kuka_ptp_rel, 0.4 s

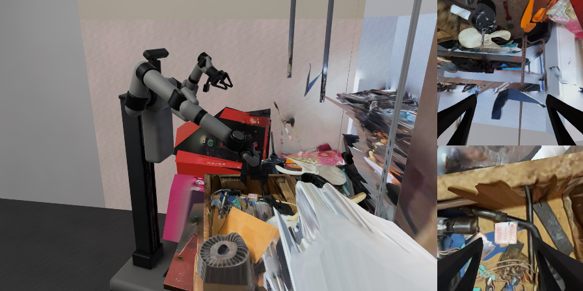R joints -68 19 -84 -26 25 -23 -67, 547 -198 131, -5 34 -94, 98 19 1, 64. L joints 35 70 115 -141 24 -68 -89, 274 253 450, 79 -1 -61, -1 100 -3, 89. Camera 831 -1383 745, -33 88 -34, 94 35 0

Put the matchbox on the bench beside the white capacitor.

R: PTP_REL {A1 1.90, A2 -2.38, A3 2.45, A4 4.15, A5 -3.38, A6 -1.88, A7 -0.05}
R: GRIP(65.4)
L: GRIP(89.3)
